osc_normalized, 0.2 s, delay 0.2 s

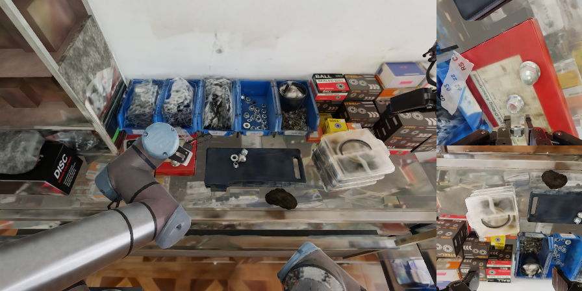R 372 -366 433, 49 -1 -87, -1 100 -2, 87. L 480 210 115, 46 27 -85, -84 43 -32, 19. Camera 79 3 765, 54 1 -84, 1 -100 -1

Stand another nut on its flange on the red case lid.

[0.000, 0.000, 0.000, 0.000, 0.000, 0.000, -1.00, 0.044, 0.073, -0.097, 0.078, 0.019, -0.036, 1.00]
